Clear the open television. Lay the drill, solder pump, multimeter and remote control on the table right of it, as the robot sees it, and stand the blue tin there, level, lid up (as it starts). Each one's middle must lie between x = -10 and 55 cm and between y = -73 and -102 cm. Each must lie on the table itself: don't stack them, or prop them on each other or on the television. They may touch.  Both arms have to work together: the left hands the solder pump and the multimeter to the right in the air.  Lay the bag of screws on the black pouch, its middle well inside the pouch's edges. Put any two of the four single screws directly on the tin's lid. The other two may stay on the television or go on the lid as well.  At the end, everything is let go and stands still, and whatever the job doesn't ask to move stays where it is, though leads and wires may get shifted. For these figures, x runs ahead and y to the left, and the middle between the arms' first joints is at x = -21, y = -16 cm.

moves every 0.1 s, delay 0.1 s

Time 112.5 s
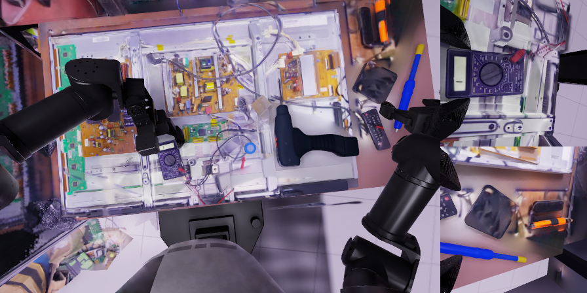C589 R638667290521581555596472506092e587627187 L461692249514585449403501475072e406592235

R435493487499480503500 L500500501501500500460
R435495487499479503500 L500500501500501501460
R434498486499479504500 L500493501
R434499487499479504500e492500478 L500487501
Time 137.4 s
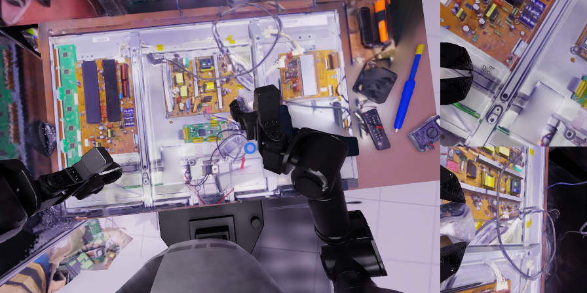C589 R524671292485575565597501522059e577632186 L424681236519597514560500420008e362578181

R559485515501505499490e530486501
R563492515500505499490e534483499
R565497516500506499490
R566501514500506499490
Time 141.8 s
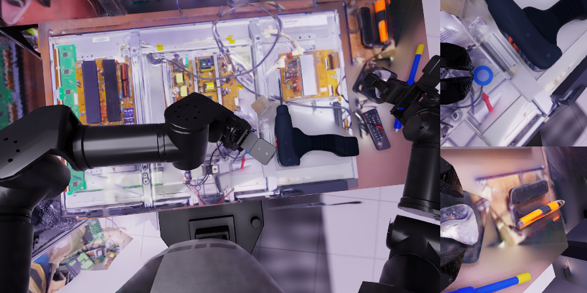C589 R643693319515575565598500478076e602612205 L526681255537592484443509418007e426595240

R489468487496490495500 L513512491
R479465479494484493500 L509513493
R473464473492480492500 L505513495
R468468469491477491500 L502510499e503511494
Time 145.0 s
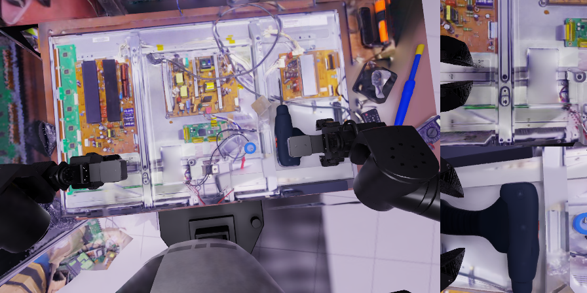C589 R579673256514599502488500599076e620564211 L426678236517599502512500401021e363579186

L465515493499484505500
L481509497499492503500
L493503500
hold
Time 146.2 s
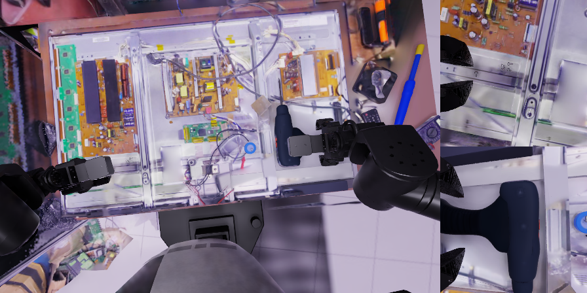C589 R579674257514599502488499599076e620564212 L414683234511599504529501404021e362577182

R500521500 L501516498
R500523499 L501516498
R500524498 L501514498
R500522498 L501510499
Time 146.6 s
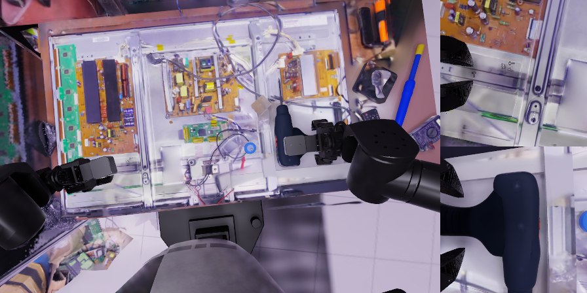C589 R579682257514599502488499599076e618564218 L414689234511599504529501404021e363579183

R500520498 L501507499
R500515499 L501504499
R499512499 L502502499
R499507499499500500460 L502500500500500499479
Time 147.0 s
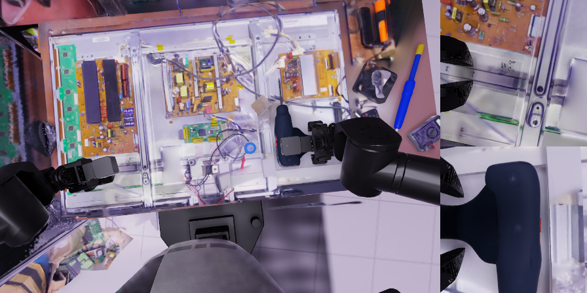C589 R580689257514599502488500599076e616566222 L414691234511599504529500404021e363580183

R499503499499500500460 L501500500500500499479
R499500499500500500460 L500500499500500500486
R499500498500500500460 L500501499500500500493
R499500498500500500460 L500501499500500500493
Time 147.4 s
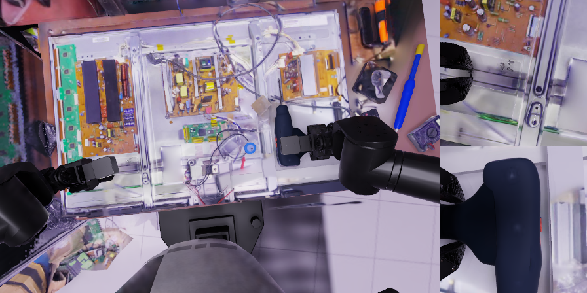C589 R580690257514599502488500599055e615567223 L414691234512599504529501404008e363580183

R499500499500500500460 L501500499500500500493
R499493499 L500494499
R498486499 L500488499
R498480503 L501482500
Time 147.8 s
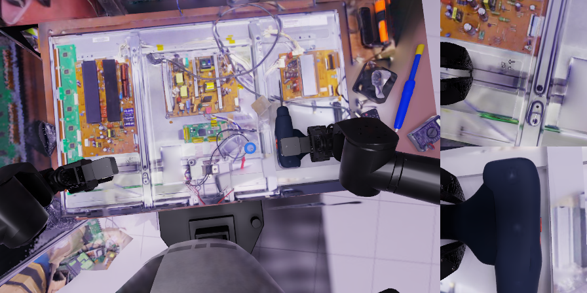C589 R580689255515599500489501599055e616566222 L414690233511599504529500404008e363579182

R497477507 L502480502
R498478505 L502481502
R497479504 L501482503
R498487505 L501489502
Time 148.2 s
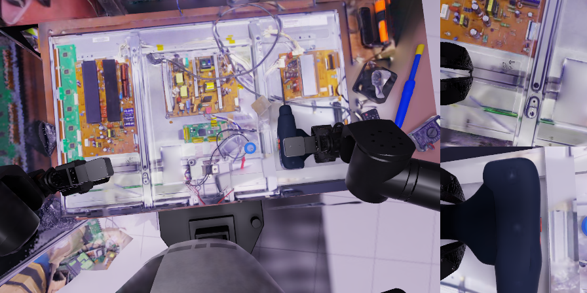C589 R580681255515599500488502599055e618564218 L414683233511599504529500404008e362577181

R498494506 L501495502
R498498504 L501498500
R498498504
R498498504 L501498501
R498498504 L501499501
R498498504 L501499501
R499498503
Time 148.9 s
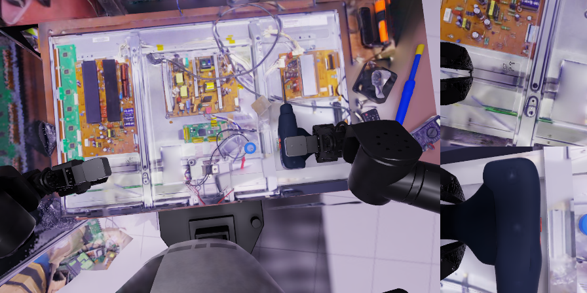C589 R580679256514599501489501599055e619564216 L414681233511599504529501404008e362576181

R499498503
R499498503
R499498502
R499498502
R499498502
R499499503
R499499503
R499499503
R499499502
R499499502
R507493501
R514488500
R524488498
R529490496
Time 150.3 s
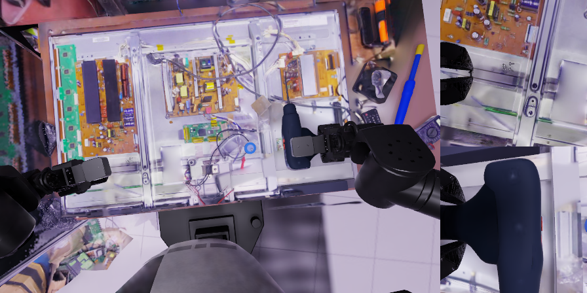C589 R584676256515599501487501599054e621565208 L414681233511599504529501404008e362576181

R539492493
R546493492
R554495490
R558497487501501499490
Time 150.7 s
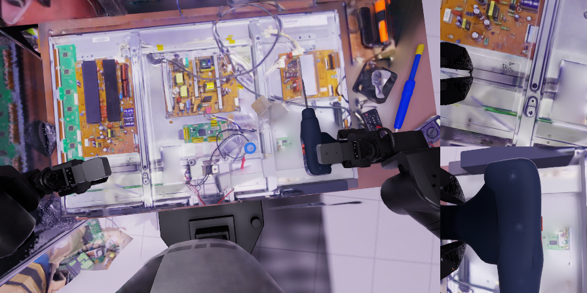C589 R599674252514599501486501599054e623574183 L414681233511599504529501404008e362576181

R560499484 L512492503499504501493
R560498483500500499490 L523485507498508501493
R560498482 L539483513499513501493
R560498482e493499477 L544485514499515501493
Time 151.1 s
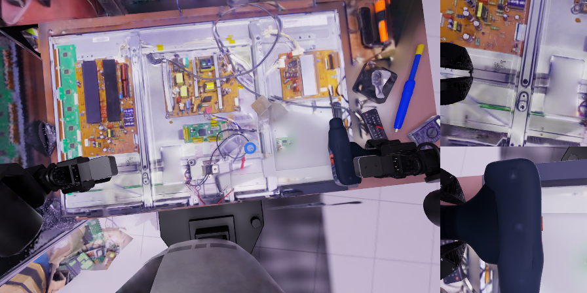C589 R621674245514599501485501599054e621575166 L420677235510599501522499402008e364579187

R558501481501500500490e495500484 L557489515498518500493
R557503482 L560493517497519500493
R551508484 L564497517497519499493
R545513484500501499490 L562500518498518499493
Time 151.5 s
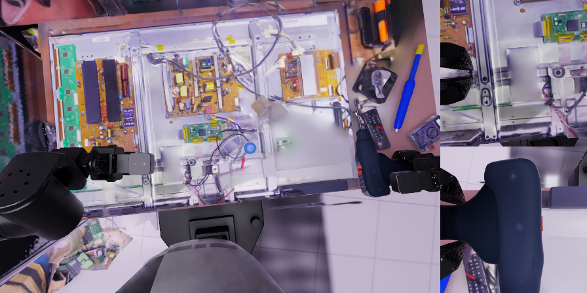C589 R643676237513599502484500599054e619575161 L443673241510599494497495400008e374586208

R533521488 L563501517498517497493
R526527491 L564501516499516496493
R514530494 L563501515499515495493e542512530
R508531497 L564501514499514494493e542513525
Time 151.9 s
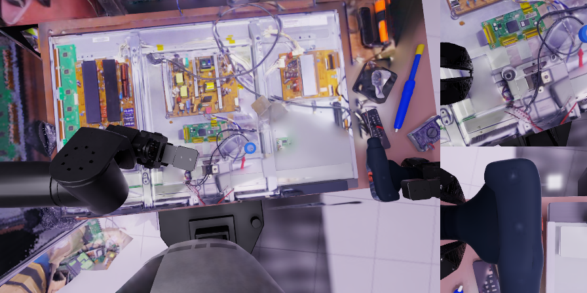C589 R656685232514599502484500599054e620575165 L469673247513599489472493404008e391589227

R503528500 L564503513499512492493
R502524501 L565502513500512491493
R500518502 L564504511501510491493
R500513503 L564507510501509490493
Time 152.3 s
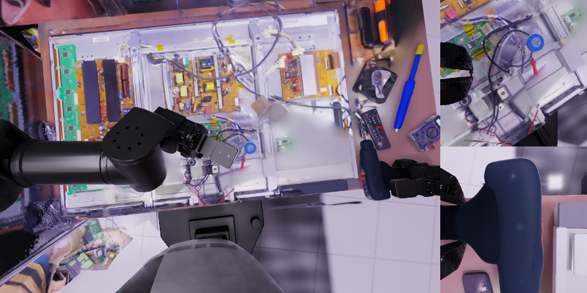C589 R657696231514599502484501599054e622577170 L495673252522596486454497411008e407594235

R500508503 L558512509501508490493
R501505503e499505502 L552515509502506491493
R500502503 L541517507502504493493e527520495
R500500502 L534518504501504494493e523519493
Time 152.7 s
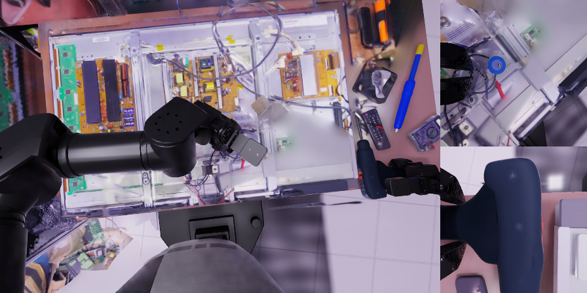C589 R657699231514599502484501599054e622578173 L518677255533593485444507417008e420599237

R500500500500499500522 L517513501499502497493
R500500500500499500522 L505506501
R500500500500500500520 L499502502
R500501499500500500509
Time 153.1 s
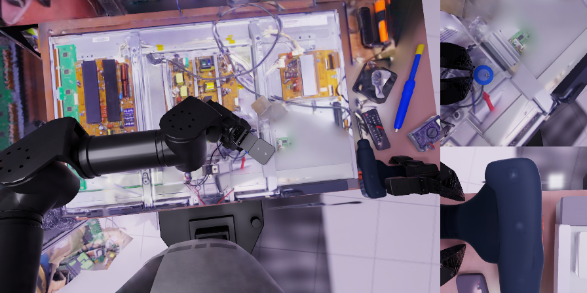C589 R657699232514599502483500599069e622578173 L525680256537592484442509419008e425603235

hold
hold
R499501498
R499501498
R500501498
R500501498
R500501498
R500501498
R500501498
R500501498
R500501498
R500500498
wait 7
R499490500 L503503498
R499480500 L505506497
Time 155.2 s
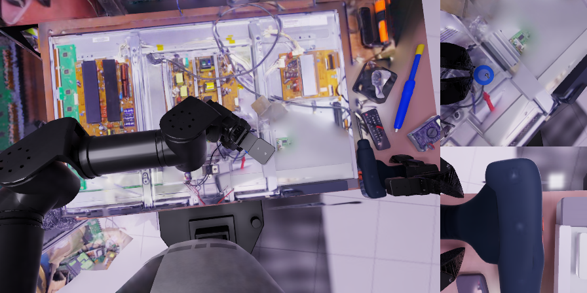C589 R657698232514599502483500599075e621578172 L525681256536592484443509419007e425603235

R494469502 L507510495
R489464502 L507512494
R477463504502500500483 L505512495
R468464505503501500483 L504511497
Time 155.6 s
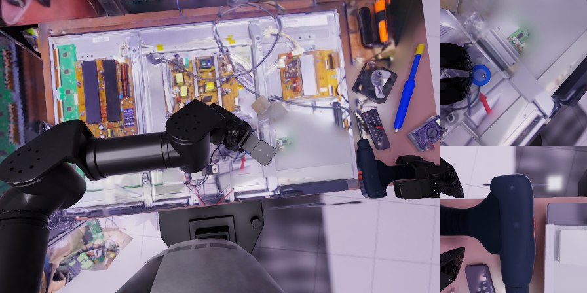C589 R653686232514599502484501599073e620576164 L527684255537592484443509418007e427605234

R454471506504501501487 L502508498
R445477508504501501495 L501506498
R438486507503501502500 L501503498
R435492508503500502500 L501501499
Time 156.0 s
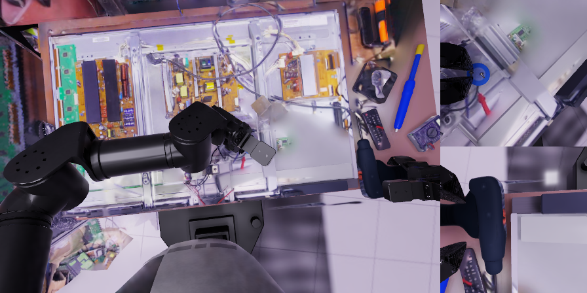C589 R635676234514599505486497599059e615577153 L527687255537592484443509418007e428606234

R433498509502500503500e491519493 L502500499501500500514
R431500509502500504500e493522499 L502500499501500500512
R431500511502501505500 L501500498500500500509
R431500511501500506500 L502500497
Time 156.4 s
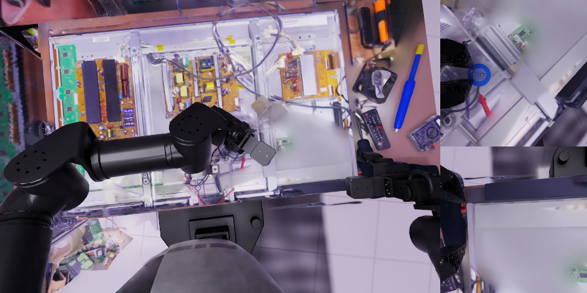C589 R609674236511599507489494599059e613583151 L527687255536592485443509418016e427606234

R431500513501500506500 L496492497
R432499512501500506500 L490483497500500501500
R432499512500499507500 L477476500500500502500
R433500513499499507500 L468473501500500503500e473491500
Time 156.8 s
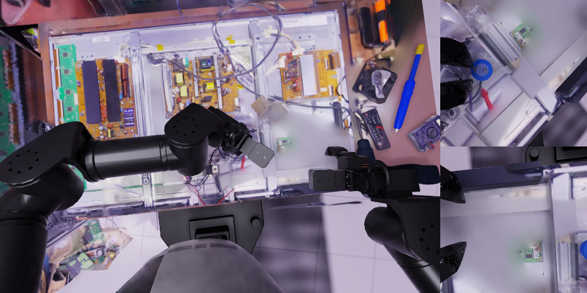C589 R583675240503600508492493599059e613591160 L523684253535592484443508418017e424605234

R434499515499500508500e495532546 L454474501499499505500e464489497
R434499515499500509500e488537544 L448473499499498504500
R435500517498500509500 L441474500500497504500
R436502517497500509500 L439476499500497504500
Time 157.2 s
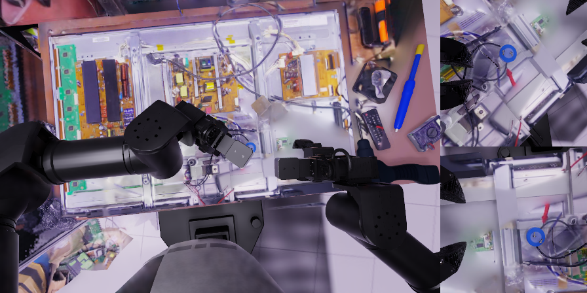C589 R557675245492600504495495600059e611603177 L504674253529594483444502417017e409600232

R441506517498501509500 L439478498500495503500
R446508516498501509500 L438479498500494502500
R457511513497501508500e480518525 L442482497499493501500
R466512512498501507500e485511522 L446484497500492499500e457490462
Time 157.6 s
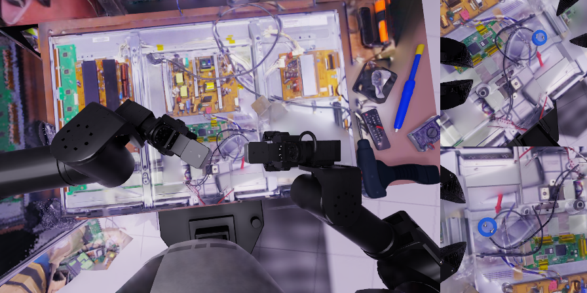C589 R535678250479598500496499600059e600617188 L480666252527595484451499413017e390592224

R483507508 L456488496500492498500e464494461
R494502503 L463493495499492497500
L481496496500495497500
Re503497505 L493498499
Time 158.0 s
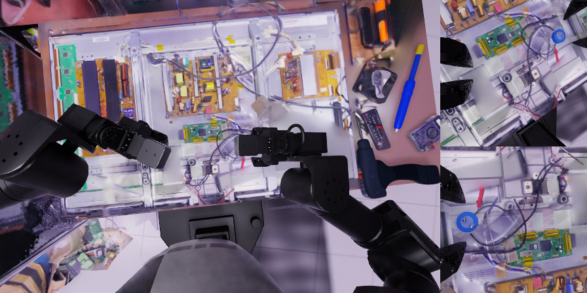C589 R528680252475597499497500600059e597619193 L463662251531594487460500408017e377589211

Re503497505 L502499498
R502500501
hold
hold
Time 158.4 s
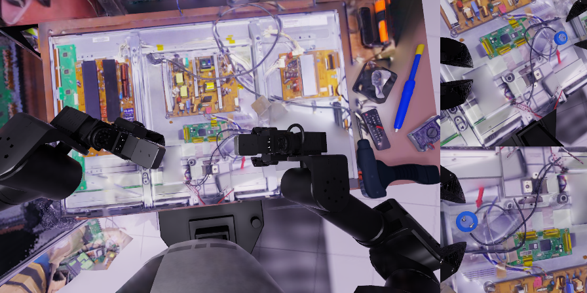C589 R528680253474597499497500600059e598619193 L462662251532594487461501408017e375588209

R501505500
R502510500
R502516498
R502519498
R501519498e499501498
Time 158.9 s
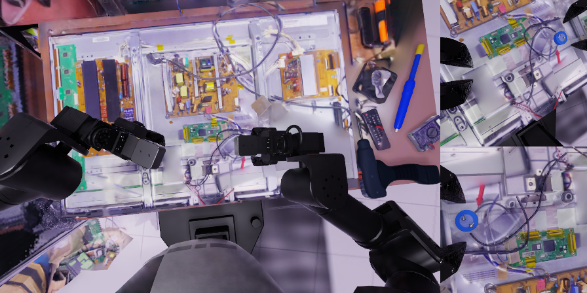C589 R528684253475597500497499600059e597619192 L462662251532594487461501408017e375588209

R501518499e499501499
R501514499
R501511499
R499506498499500500460
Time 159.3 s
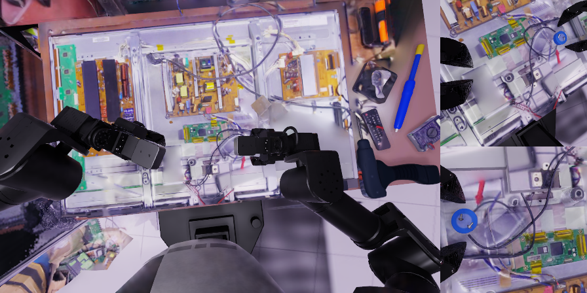C589 R529690253475597500497500600059e597619191 L462662251532594487461501408017e375588209

R500503499499500500460
R500501500500500500460
R500500500500500500462
R500500500500500500462
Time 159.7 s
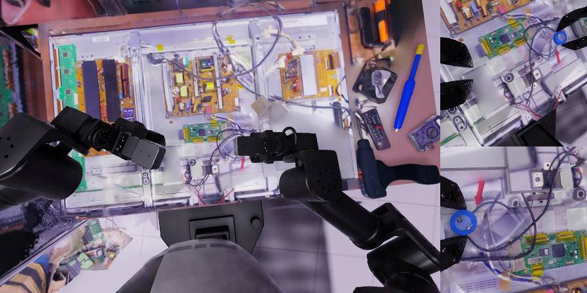C589 R529692252475597499497500600039e597620191 L462662251532594487461501408017e375589209

R500500500500500500462
R500494500
R500488500
R500483502
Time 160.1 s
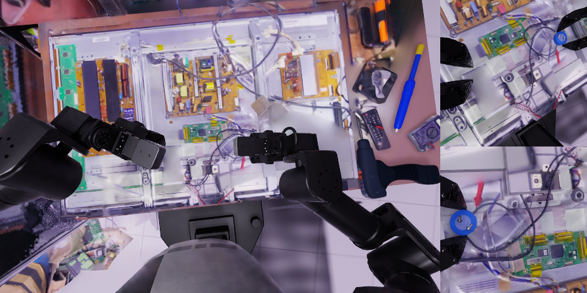C589 R528690252474597498497501600039e597620191 L462662251532594487461501408017e375589209

R501481502
R501482502
R500483502
R500489503
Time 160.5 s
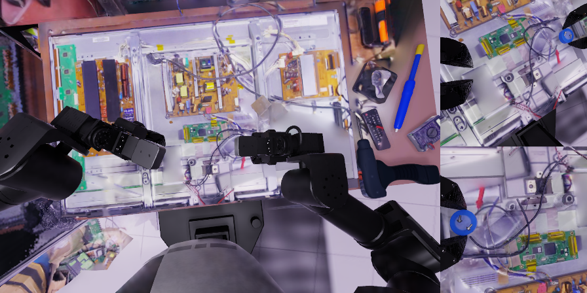C589 R529683252474597498497501600039e598618193 L462662251532594487461501408017e375589209

R500496502
hold
hold
R512494500500503499490
R522488500500506499490
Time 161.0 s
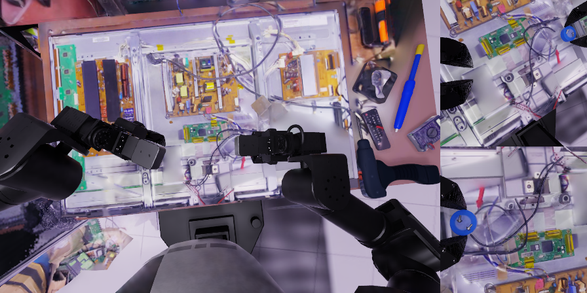C589 R529681252475597499498500600039e599617193 L462662251532594487461501408017e375589209

R531486500500509500490
R536487499500510500490
R546488500500512499490
R551489499500514499490
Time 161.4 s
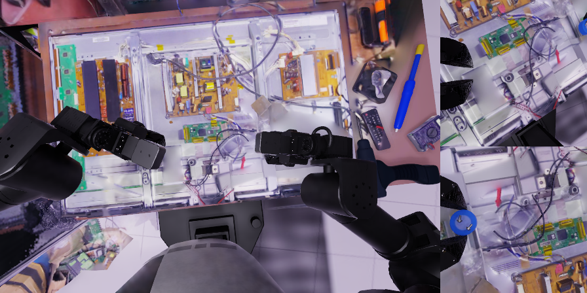C589 R541676252475597502510501600039e605612186 L462662251532594487461501408017e375589209

R556493499501516499490
R558496498500516500490
R560499498500517500490
R562501499500518499490
